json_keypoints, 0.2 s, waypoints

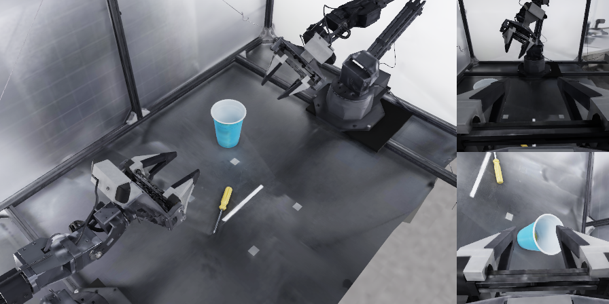R 77 -180 228, 20 76 -61, 81 23 55, 48. L 6 175 308, 2 -100 3, -100 -2 2, 57. Camera -390 471 912, 45 -47 -76, -72 -69 0
{"right": {"points": [53.8, -271.9, 301.3, 50.2, -188.0, 209.3, 104.5, -172.4, 246.1]}, "left": {"points": [4.1, 295.3, 304.5, -32.0, 174.7, 308.8, 44.7, 176.1, 307.3]}}

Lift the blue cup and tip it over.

{"right": {"points": [79.6, -248.9, 302.2, 82.1, -190.4, 192.9, 127.3, -163.1, 226.4]}, "left": {"points": [4.1, 295.3, 304.5, -32.1, 174.7, 308.8, 44.7, 176.1, 307.4]}}
